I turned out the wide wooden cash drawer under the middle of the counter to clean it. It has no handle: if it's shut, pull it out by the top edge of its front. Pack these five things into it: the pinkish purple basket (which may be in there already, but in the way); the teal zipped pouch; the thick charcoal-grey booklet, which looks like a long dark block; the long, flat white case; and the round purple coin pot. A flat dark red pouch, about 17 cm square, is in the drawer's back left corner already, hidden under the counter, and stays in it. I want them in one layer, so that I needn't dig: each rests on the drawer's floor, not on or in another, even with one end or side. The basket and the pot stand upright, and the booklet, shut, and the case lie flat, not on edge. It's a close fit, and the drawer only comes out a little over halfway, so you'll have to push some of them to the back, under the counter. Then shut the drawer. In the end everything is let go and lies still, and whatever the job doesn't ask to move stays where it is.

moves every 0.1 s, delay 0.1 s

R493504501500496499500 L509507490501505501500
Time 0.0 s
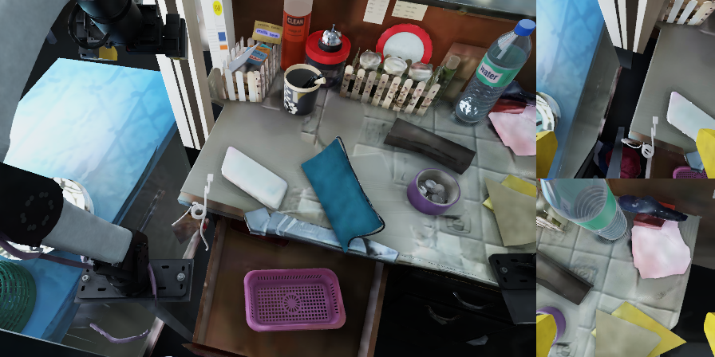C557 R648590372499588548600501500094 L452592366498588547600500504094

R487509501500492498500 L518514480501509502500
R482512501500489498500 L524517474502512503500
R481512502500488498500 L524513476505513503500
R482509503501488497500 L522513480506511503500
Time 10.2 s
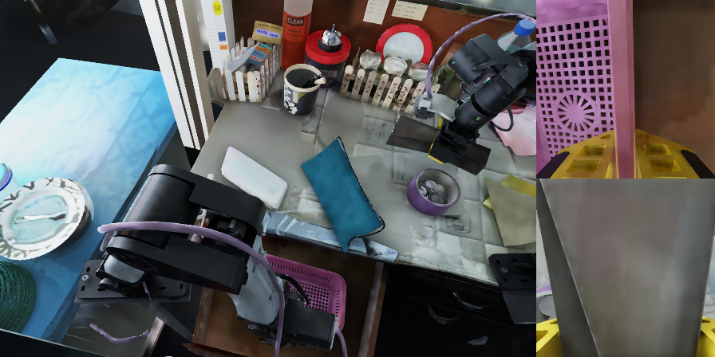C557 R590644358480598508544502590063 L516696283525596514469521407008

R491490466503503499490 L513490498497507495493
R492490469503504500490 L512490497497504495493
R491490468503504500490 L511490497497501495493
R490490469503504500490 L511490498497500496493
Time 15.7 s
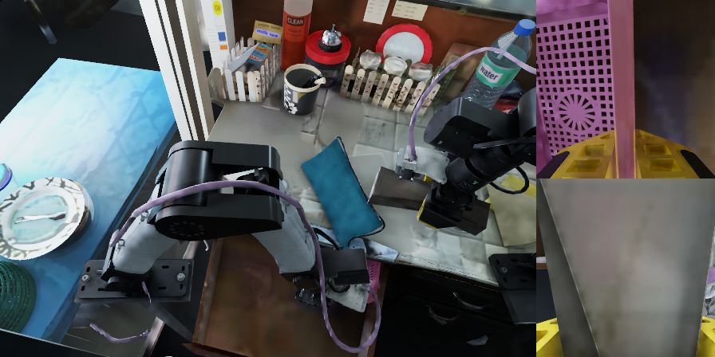C557 R574638323481598508538500593063 L536694300531595510466521408008

R498496502501500503490 L501518505500504502493
R497496502501500503490 L500515503500503502493
R497495502501500503490 L499512501500503502493
R497495501501500503490 L498510498500503502523
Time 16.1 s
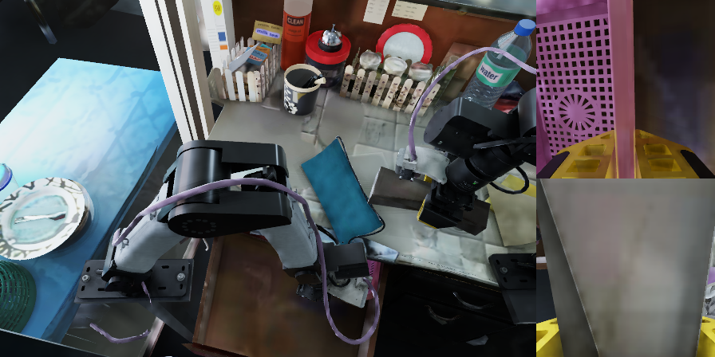C557 R574638323481598508538500593063 L537695302531595509464521409010

R497496501501500503490 L498510498500502502523
R498496502501500503490 L493497493504502501518
R498496502501500503490 L486484488508502501500
R498496502501500503490 L483478487509501501500
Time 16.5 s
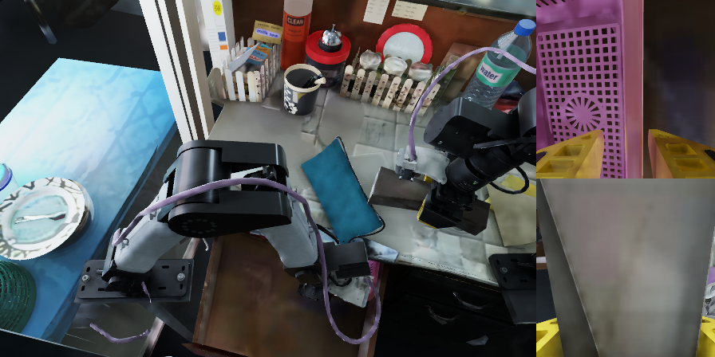C557 R574638323481598508538500593063 L537692300533594512463524410030

R497496501501500503490 L481469487508501501500
R497496501501500503490 L478467493506500502500
R498496502501500503490 L474477498505499504500
R498495502501500503490 L469478497502501506500
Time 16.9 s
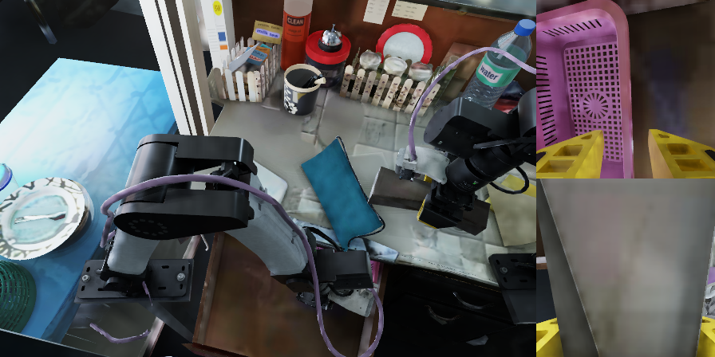C557 R574638323481598508538500593063 L536679297539591515464530412030

R498496502501500503490 L466478493499504508500
R497496501501500503490 L464479492498505509500
R497496501501500503490 L464476496496505509500
R497496502501500503490 L461478502496505510500
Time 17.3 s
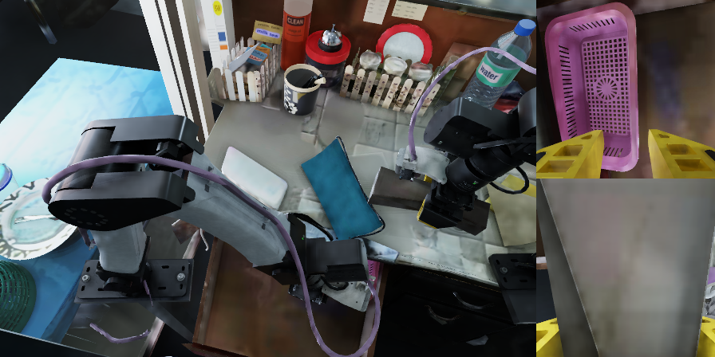C557 R574638323481598508538500593063 L531666296540591513462529412030

R498496502501500503490 L459482506495504511500
R498496502501500503490 L457485514495504511509
R497496501501500503490 L456488518494506511509
R497496501501500503490 L457492517494507511505
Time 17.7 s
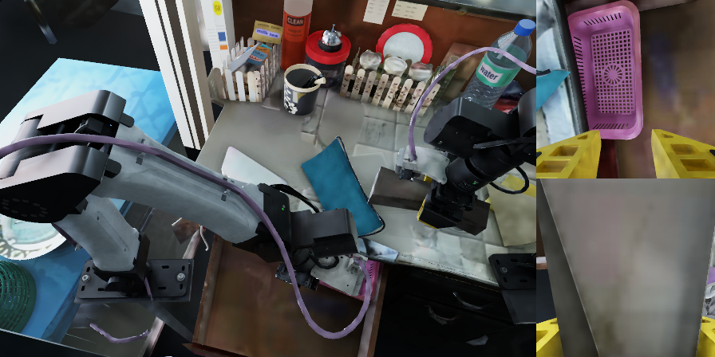C557 R574638323481598508538500593063 L525657302539591509462525411038

R497496502501500503490 L462494519494508510510
R498496502501500503490 L467495521494509508510
R498496502501500503490 L472494523494509507505
R497496502501500503490 L473494524494510506510
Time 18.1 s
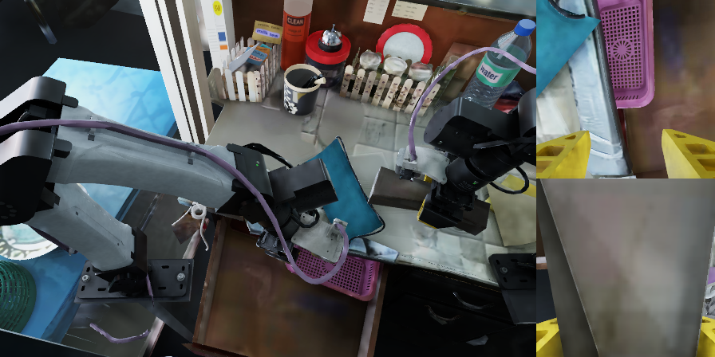C557 R574638323481598508538500593063 L515652314536593505461520410050

R497496501501500503490 L475492523494511505510
R497496501501500503490 L476492522494511504505
R485497493502500503490 L476495521492511505509
R473498485502500504490 L476498520491511505509
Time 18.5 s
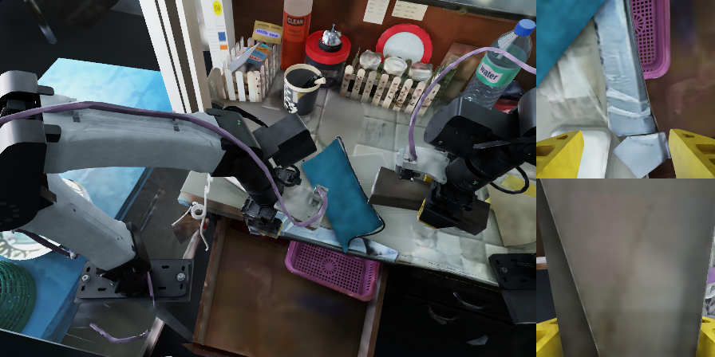C557 R573637322480598508538500593063 L508648325535594501458517411064

R463499477502499504490 L476501519490511506505
R459502474501500503490 L475503519489512506510
R461503475501502503490 L475501518488512506510
R463502476501502503490 L476498518489511504505
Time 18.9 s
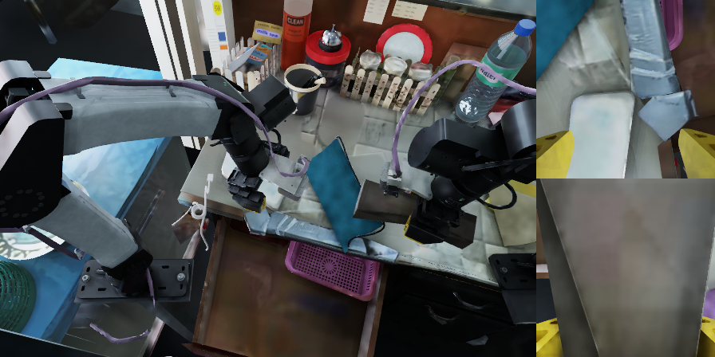C557 R561638312479597508534500594063 L501645337532595495455511412076

R465502475501503502490 L477495518489511503510
R466502474501502501490 L476495517489511503510
R468503475 L478496515488511503505
R470504474 L478496515488511502509
